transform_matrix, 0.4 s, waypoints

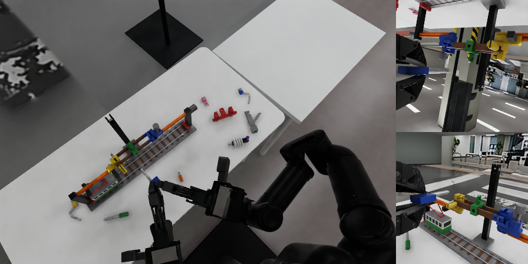R 435 -9 252, 85 43 -31, -23 -23 -95, 21. L 449 10 245, 87 -50 2, 5 12 99, 11. Camera 242 6 1053, 28 -27 -92, -69 -72 0
right matrix: 0.482 -0.230 0.845 0.435 -0.871 -0.230 0.434 -0.009 0.094 -0.946 -0.311 0.252; gripper: 0.021
left matrix: 0.498 0.046 0.866 0.449 0.858 0.119 -0.500 0.010 -0.126 0.992 0.020 0.245; gripper: 0.011

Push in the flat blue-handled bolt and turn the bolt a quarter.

right matrix: 0.481 -0.231 0.846 0.430 -0.872 -0.231 0.432 -0.012 0.095 -0.945 -0.312 0.254; gripper: 0.022
left matrix: 0.497 0.044 0.867 0.449 0.859 0.119 -0.498 0.011 -0.125 0.992 0.021 0.245; gripper: 0.000
